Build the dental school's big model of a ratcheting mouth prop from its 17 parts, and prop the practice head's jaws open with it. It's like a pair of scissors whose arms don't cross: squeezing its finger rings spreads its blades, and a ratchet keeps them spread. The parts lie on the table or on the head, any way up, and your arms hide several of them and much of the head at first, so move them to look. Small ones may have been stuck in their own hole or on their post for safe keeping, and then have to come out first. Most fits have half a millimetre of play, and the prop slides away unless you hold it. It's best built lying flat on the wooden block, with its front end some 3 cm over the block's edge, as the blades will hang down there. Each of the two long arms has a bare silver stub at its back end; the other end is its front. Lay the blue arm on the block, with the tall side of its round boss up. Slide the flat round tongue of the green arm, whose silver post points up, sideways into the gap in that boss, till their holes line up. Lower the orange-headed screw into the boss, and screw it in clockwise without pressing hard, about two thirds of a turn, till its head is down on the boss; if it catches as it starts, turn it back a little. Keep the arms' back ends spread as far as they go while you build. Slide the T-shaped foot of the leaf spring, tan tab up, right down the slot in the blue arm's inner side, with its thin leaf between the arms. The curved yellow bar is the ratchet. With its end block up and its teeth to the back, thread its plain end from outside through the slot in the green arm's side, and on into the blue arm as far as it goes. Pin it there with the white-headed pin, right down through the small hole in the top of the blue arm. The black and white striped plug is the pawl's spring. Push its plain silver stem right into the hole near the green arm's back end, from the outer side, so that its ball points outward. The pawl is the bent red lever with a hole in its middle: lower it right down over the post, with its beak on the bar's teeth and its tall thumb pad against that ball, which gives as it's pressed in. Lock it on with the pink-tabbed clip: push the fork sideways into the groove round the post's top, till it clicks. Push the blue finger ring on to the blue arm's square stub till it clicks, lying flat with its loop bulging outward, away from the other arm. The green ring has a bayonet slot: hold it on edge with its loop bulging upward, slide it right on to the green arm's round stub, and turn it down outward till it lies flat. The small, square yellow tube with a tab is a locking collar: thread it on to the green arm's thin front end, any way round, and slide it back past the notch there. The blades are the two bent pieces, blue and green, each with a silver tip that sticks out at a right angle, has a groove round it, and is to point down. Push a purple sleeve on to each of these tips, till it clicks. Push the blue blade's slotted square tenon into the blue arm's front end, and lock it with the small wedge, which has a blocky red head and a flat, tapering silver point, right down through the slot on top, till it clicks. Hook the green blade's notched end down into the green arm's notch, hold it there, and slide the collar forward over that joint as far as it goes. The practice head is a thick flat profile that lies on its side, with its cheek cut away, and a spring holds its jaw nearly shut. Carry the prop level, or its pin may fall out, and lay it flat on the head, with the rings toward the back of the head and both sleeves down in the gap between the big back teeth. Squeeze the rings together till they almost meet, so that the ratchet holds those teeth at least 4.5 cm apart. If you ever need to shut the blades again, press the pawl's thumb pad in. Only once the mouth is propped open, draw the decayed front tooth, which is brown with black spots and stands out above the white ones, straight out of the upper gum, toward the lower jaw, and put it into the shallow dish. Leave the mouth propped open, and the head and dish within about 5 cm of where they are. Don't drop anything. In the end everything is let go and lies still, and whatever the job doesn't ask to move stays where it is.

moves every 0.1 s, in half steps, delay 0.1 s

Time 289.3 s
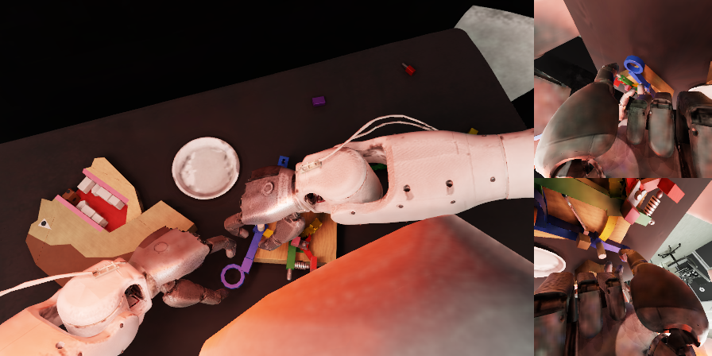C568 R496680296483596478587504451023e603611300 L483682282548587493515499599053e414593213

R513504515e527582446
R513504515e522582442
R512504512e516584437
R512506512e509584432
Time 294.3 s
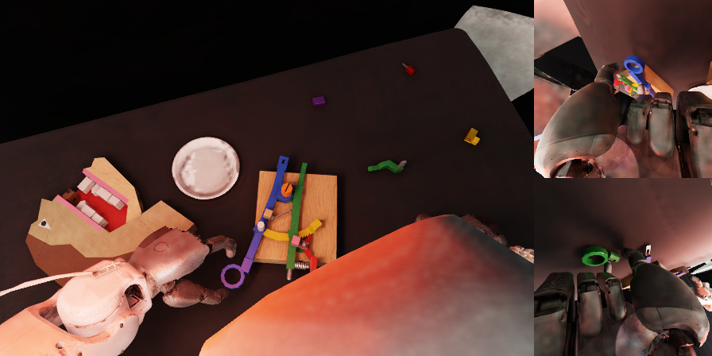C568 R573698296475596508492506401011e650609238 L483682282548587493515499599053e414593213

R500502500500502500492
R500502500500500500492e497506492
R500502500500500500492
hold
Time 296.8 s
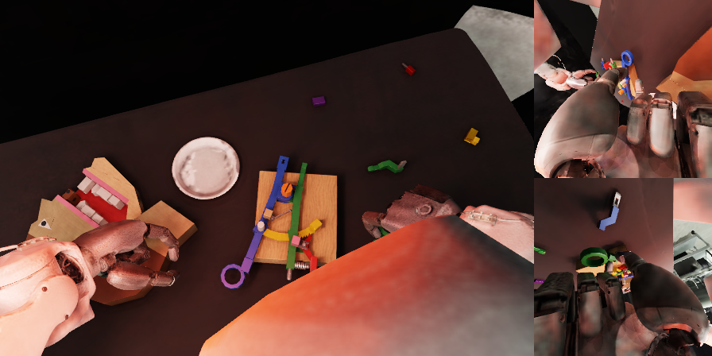C568 R545675294487599496550503414011e644616253 L462670284562574475476548584022e413587204

R408454500504448491492e439544595 L472468514457470487500
R406454499504448491492e427532607 L483470519458470485500
R408452500502448490492 L493472521457470483500
R406452499502448490492 L506476525459472479500
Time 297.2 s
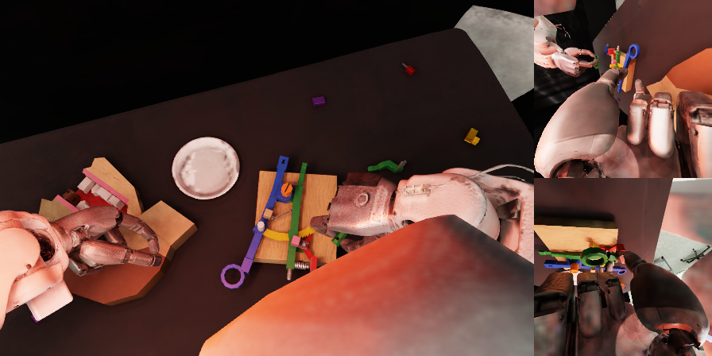C568 R526666293497600494580498440011e629623272 L458663287577556470467576556022e414584210

R404454498502448490492 L516478527460474477500
R413456498501452492492e403464603 L533480528460478473500
R422460498502456495492e412446592 L547482532461478469500
R441468500502466495492 L566486539464480464500e530492575
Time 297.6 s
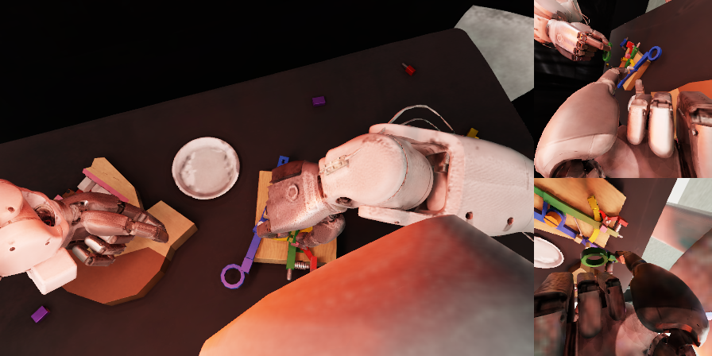C568 R508658293506600495596493472011e610622291 L465658294592529473477594524022e417584221

R454476499502476496492 L580488541467482461500e536494580
R477488498501488498492 L585490541474486464500
R492496499e495466520 L585498536480488467500
Re504460520 L569500527487492475500
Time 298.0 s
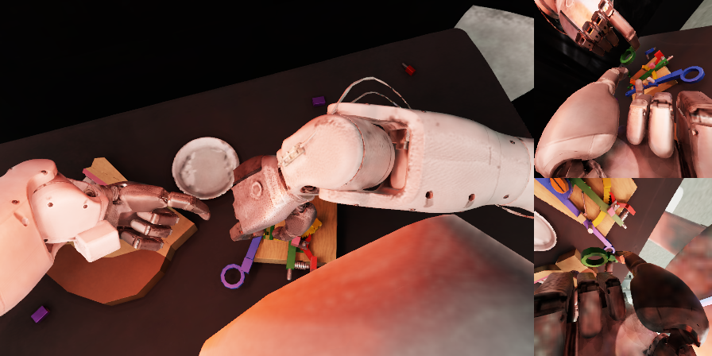C568 R503655292509600495598491483011e602616298 L483656303598497481504600503022e423585235

R499498506 L551500519492496483500e529498542
L525500512497498492500e522488530
L507500503
hold
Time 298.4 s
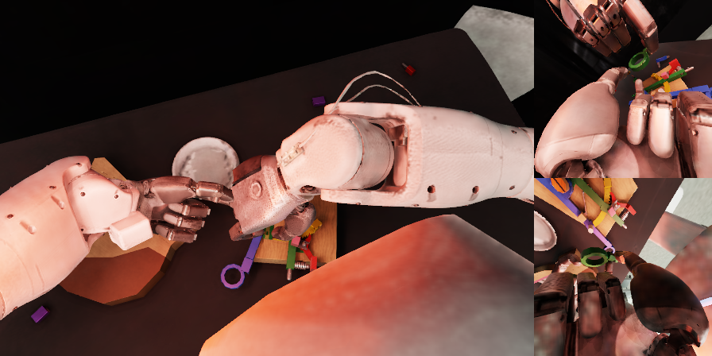C568 R503655292509600496598491483011e602613299 L489656305598489483511599500022e427586240

hold
hold
hold
hold
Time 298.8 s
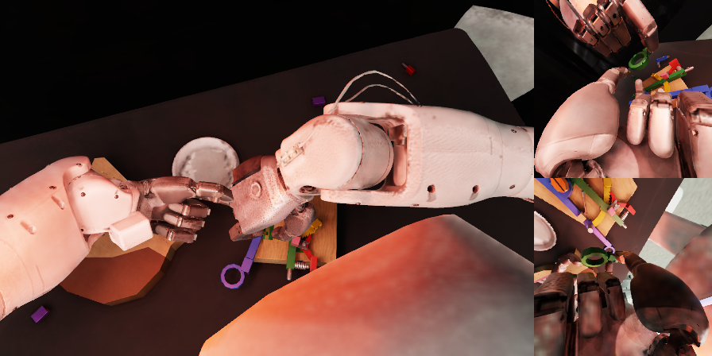C568 R503655292509600496598491483011e602613300 L489656305598489483511599500022e427586240

L505500498
L510500498498498499500
L510500498
L508500497e515476516
L508500497e517472521
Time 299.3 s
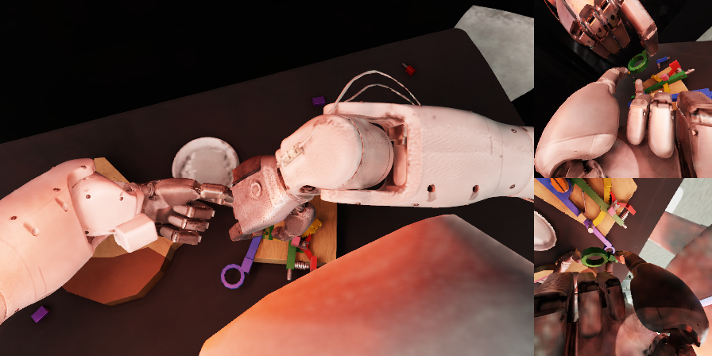C568 R503655292508600496598491482011e602613300 L491656304598489485512599499022e428585241

L510500498
L508500497
L507500499498498499500
L504500500e512486512
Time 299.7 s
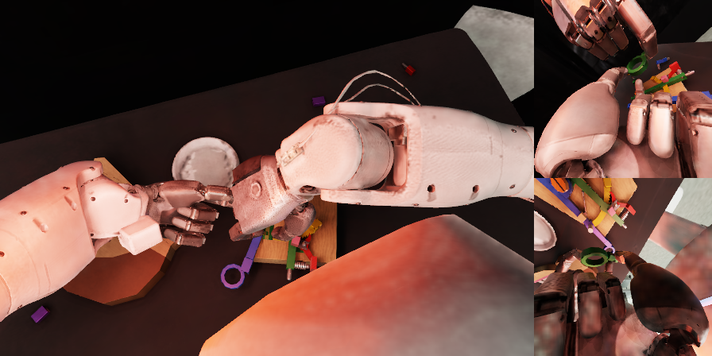C568 R503655292508600496598491482011e602613300 L493656304598488485512599499022e430582243

L505500498e515482516
L509498500
L509498500
L507498499
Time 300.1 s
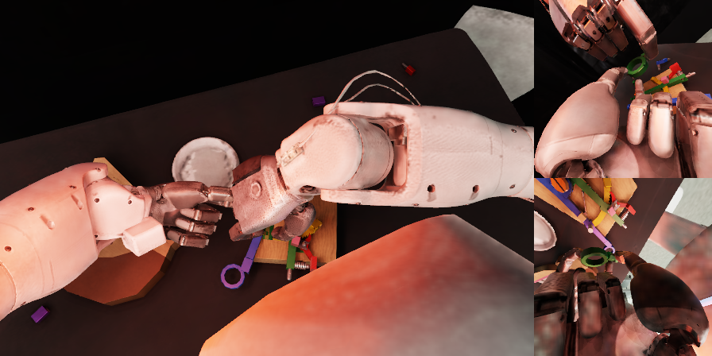C568 R503655292508600496598491482011e602613300 L494656304598488485512599499022e432580245

L507500499
L509500500e511490509
L509498500e512488512
L507498499
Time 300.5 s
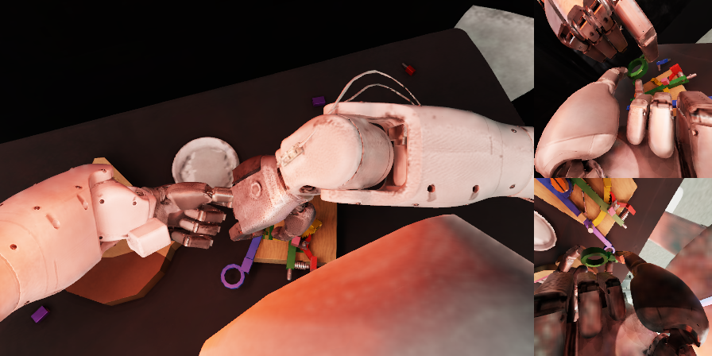C568 R503655292508600496598491482011e602613300 L496656303598488485512599499022e432579246

L503500499500500500477
L500500500500500500477
L499500502500500500493
L500500500500500500493
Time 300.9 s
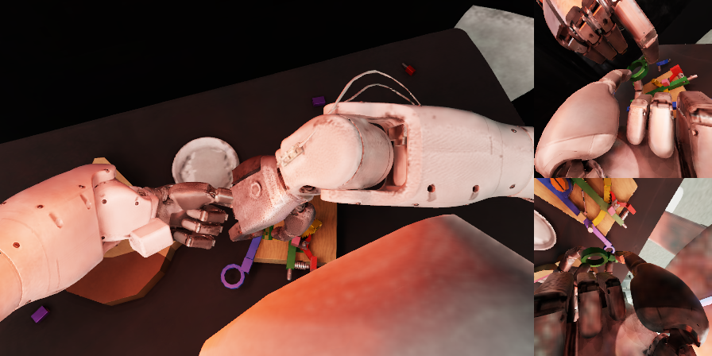C568 R502655292508600496598491483011e602613300 L496656303598488485512599499010e433578246

L500500500500500500493
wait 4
R500500500500500500519
R500500500500500500519
R501500498500500500514
hold
hold
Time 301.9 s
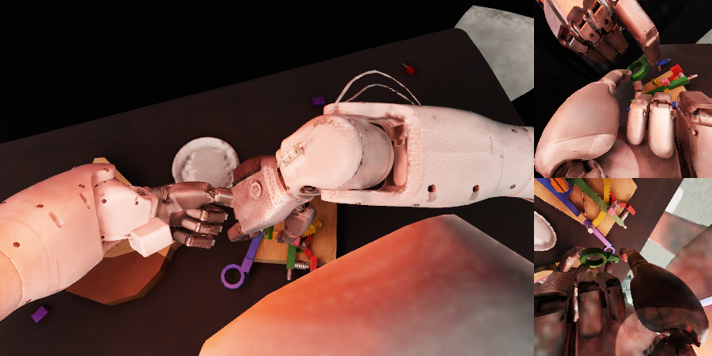C568 R503655292509600496598491482025e602612300 L496656303598488485512599499009e433578246

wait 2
R497488501
R497476501
R497474501
R498474499e499458517
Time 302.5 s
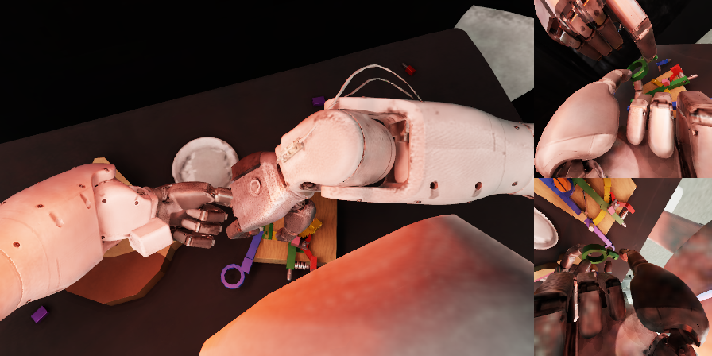C568 R502651293508600496598491482025e602610301 L496656303598488485512599499009e433578246

R498472499e500450520
R498470505
R499482502
R500494500
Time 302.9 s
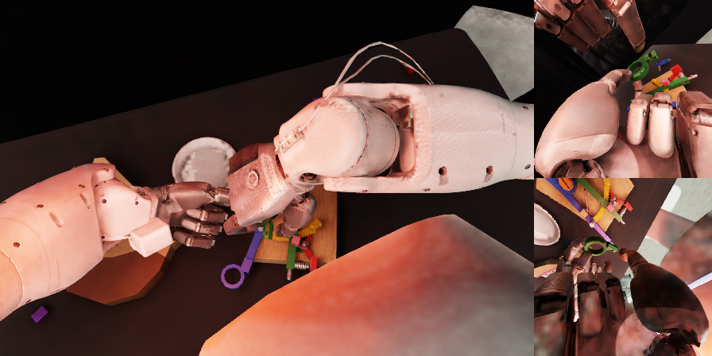C568 R502646293508600496598491482025e601605303 L496656303598488485512599499009e433578246

Re500490504
Re500490504
hold
hold
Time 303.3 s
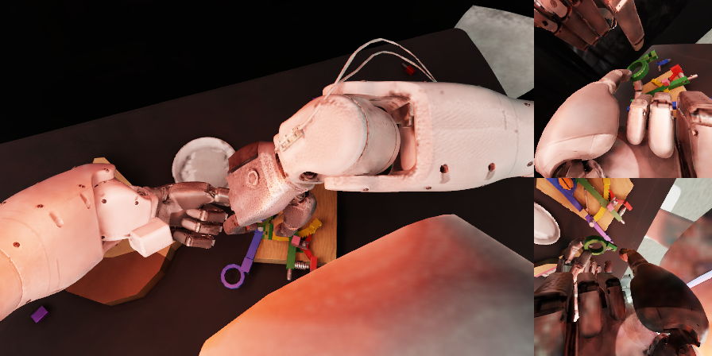C568 R502646293508600496598491482025e602603303 L496656303598488485512599499009e433578246

hold
hold
R517492512499506502500 L501502494507506503494
R530486525498514504500 L501504487515512507494
R551490543495522506500 L501506483524520511494
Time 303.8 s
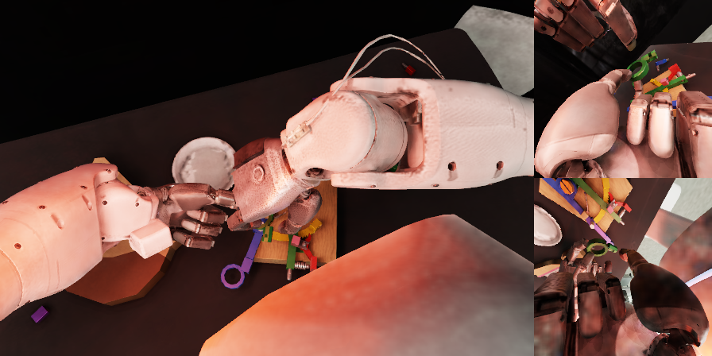C568 R505645295507600495597492478025e607603301 L496656302598492480509599504009e433578246

R565496551494528508500 L502510477531524514494
R576520561494532508500 L503510473536528517494
R580542565492534507500 L503512473539532520494
R586552567491536509500 L503512473542532519494
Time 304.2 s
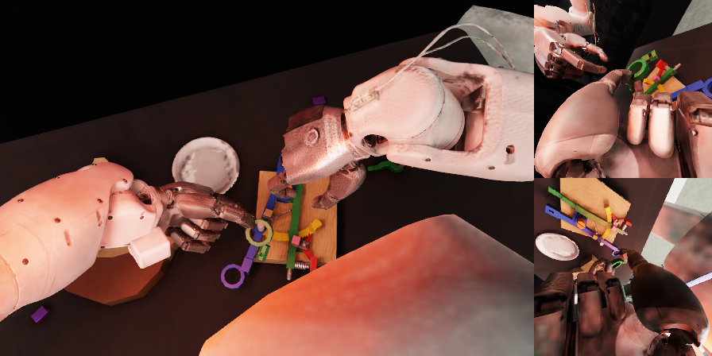C568 R520648307499599489590497457025e623602293 L497659296590512459500596529009e433575245

R588554568493538510500 L504510471542532519494
R589556569491538509500 L502510470540532518494
R589556569491536509500 L502510470540532518494
R579548562494532508500 L504512471542532519494
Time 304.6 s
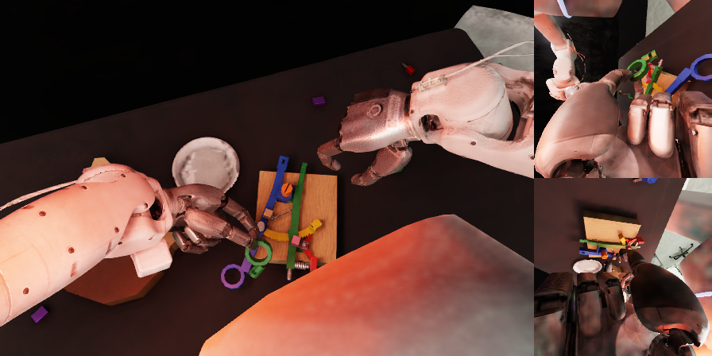C568 R538660322487598485575500434025e635599284 L497662289575539446498582557009e432570243

R570542554495530506500 L504512471542532519494
R552532541495522506500 L502512470541532521494
R537524530496516505500 L502510470541532521494
R518512513497508501500 L504510471540534518494e496482485
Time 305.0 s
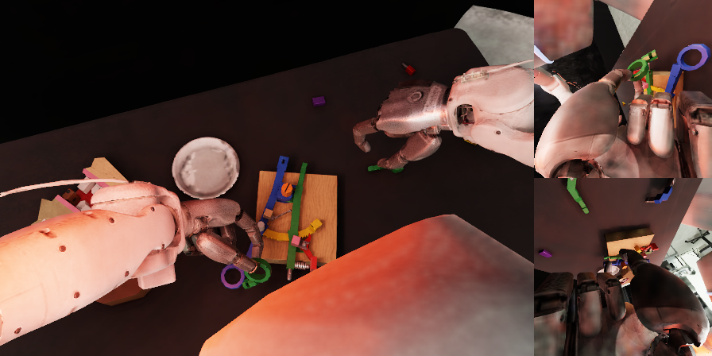C568 R550667331480597484563500422025e639598280 L498665281549569448507557582009e432564240

R505504502 L504512471540534518494e497484488
L504512471542532519494
L502512470542532519494
L502512470540532518494
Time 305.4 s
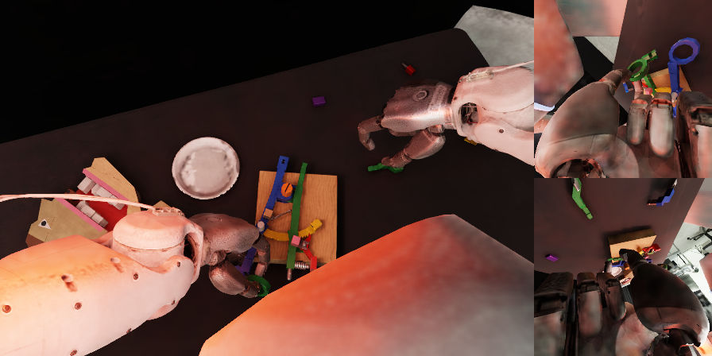C568 R550667331480597484562500422025e639598280 L498668276529587461520535592009e433560239

L503512469539532520494
L505512469539532520494
L505512469540532518494
L504512471538530517494
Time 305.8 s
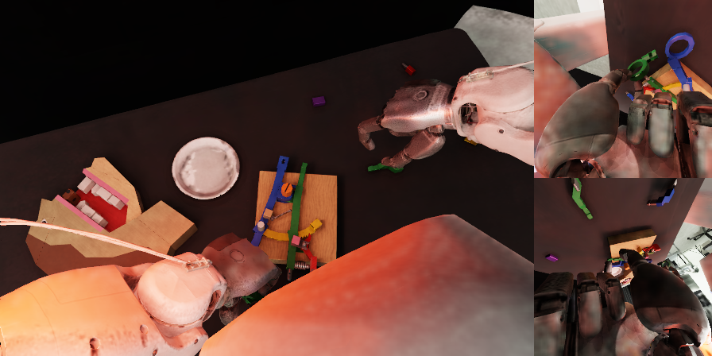C568 R550667331480597484562500422025e639598280 L499671269508599485540511591009e438556241

L503512473535528516494
L503526479525522512494
L503540484520516509494
L503560484518514508494
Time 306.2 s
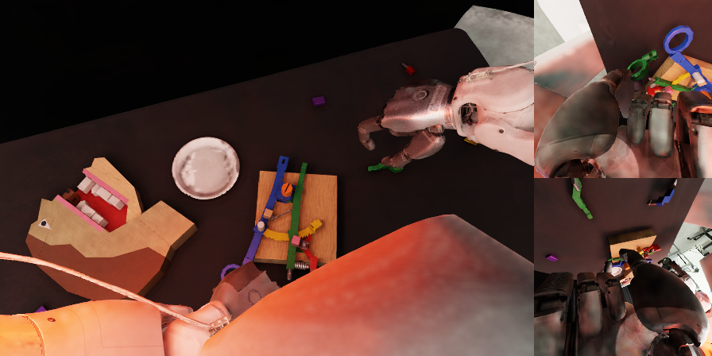C568 R550667331480597484562500422025e639598280 L500676265497600506555497584009e441560246

L503576484514514508494e457608511
L503566488508508506494e436606486
L500552496
L501526498
